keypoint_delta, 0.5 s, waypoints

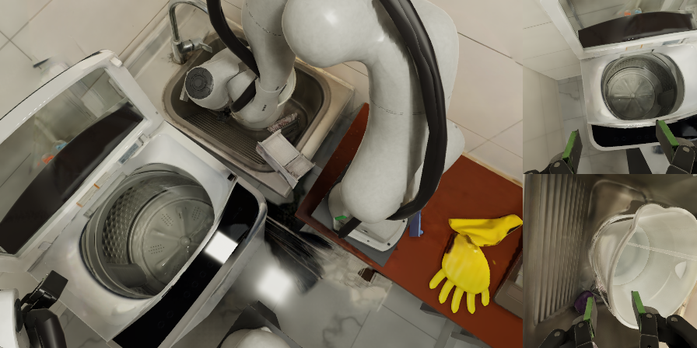R -95 945 521, 12 92 37, 22 -39 89, 46. L -353 531 -52, -41 87 28, 61 3 79, 88. Camera 1052, 0 96 28, 100 0 0

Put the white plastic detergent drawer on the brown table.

R599516430455493417501544396
